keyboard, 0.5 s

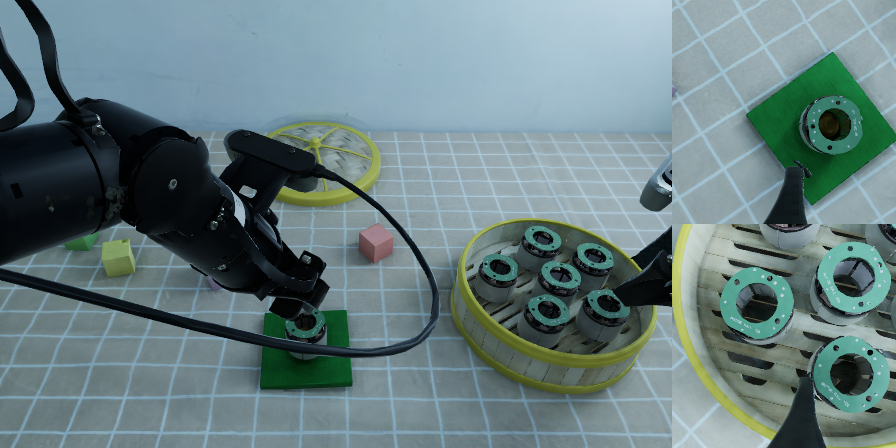R 312 391 362, -37 87 32, 67 2 74, 58. L -51 360 322, 27 88 39, 83 0 -56, 64. Camera 514, 0 67 75, 100 -1 0

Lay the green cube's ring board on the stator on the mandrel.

esc
